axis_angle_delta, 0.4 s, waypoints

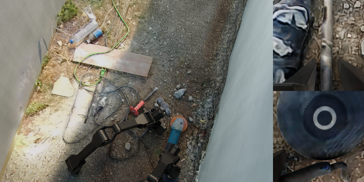R 201 -270 32, -4 -10 -99, -94 35 1, 86. L 451 -100 12, 41 -15 -90, -34 -94 0, 24. Camera -123 -238 1764, 37 17 -91, 42 -91 0

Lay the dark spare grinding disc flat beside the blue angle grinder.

right position: -0.2 -0.4 -0.7; rotation: 0.59 -0.39 -0.71 0.1; gripper: 8.6
left position: -2.7 2.5 5.6; rotation: 0.43 0.04 0.90 0.8; gripper: 2.6
